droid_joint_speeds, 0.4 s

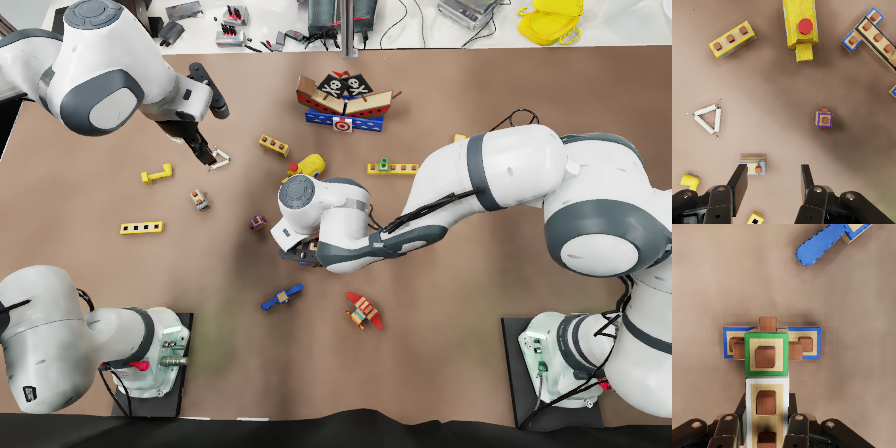R joints 41 45 31 -96 -31 132 -87, 257 91 53, 1 -1 -100, 15 99 -1, 32. L joints -62 -21 33 -137 14 119 19, 401 333 293, 0 0 -100, -83 -55 0, 49. Camera 10 0 946, 31 4 -95, 1 -100 -4

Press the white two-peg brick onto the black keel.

[0.00, 0.00, 0.00, 0.00, 0.00, 0.00, 0.00, 1.00, 0.00, 0.00, 0.00, 0.00, 0.00, 0.00, 0.00, 0.45]
